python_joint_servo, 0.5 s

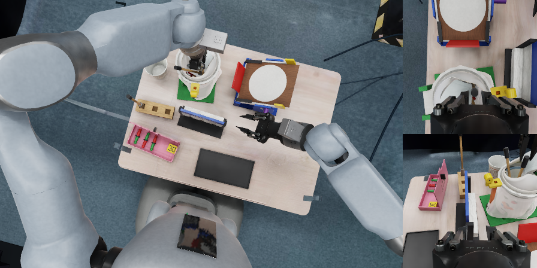R joints -6 28 -47 109 37 -24 -39, 384 -67 221, 7 67 -74, 100 -9 1, 34. L joints -58 -74 119 -83 -74 22 41, 527 100 251, 2 -14 -99, -100 0 -2, 23. Camera 273 36 1138, 4 1 -100, 26 -97 0
right.servo_j([-0.112, 0.487, -0.819, 1.910, 0.652, -0.415, -0.684])
right.gripper.move(0.034)
left.servo_j([-1.019, -1.284, 2.072, -1.444, -1.285, 0.384, 0.718])
left.gripper.move(0.023)

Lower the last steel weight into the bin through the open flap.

left.servo_j([-1.167, -1.198, 2.095, -1.561, -1.289, 0.423, 0.760])
left.gripper.move(0.032)
